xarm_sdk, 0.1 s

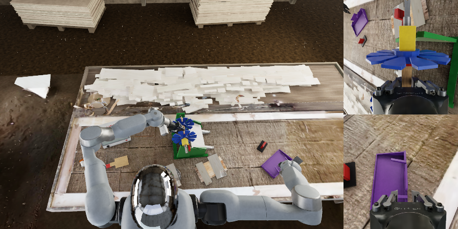R 278 -833 105, 27 -41 -87, -83 -56 1, 32. L 525 -158 226, 11 -64 -76, -12 75 -65, 22. Camera -109 -34 1412, 54 -3 -84, -4 -100 2
right.set_servo_cartesian([277.5, -832.9, 105.5, 179.2, -29.2, -55.5])
right.set_gripper_position(266)
left.set_servo_cartesian([524.9, -157.7, 226.4, -139.8, 0.3, -171.0])
left.set_gripper_position(183)

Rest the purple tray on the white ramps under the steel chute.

right.set_servo_cartesian([278.1, -839.8, 104.8, 178.9, -29.3, -55.3])
right.set_gripper_position(263)
left.set_servo_cartesian([524.8, -157.7, 226.2, -139.7, 0.4, -171.0])
left.set_gripper_position(0)
